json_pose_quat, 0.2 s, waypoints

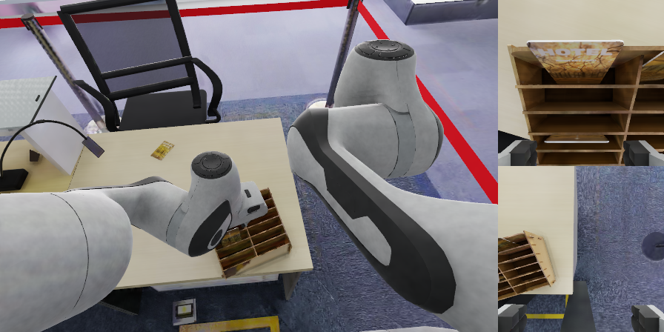R 336 -253 309, 1 -2 -100, 0 -100 2, 78. L 312 -9 137, 1 -1 -100, 29 -96 1, 64. Camera 34 -61 777, 59 -2 -81, -9 -100 -4
{"right": {"position": [0.336, -0.253, 0.309], "rotation": [0.008, 1.000, 0.002, 0.006], "gripper": 0.078}, "left": {"position": [0.312, -0.009, 0.137], "rotation": [0.003, 0.989, 0.145, 0.004], "gripper": 0.064}}

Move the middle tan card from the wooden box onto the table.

{"left": {"position": [0.313, -0.006, 0.124], "rotation": [0.003, 0.989, 0.148, 0.002], "gripper": 0.066}}
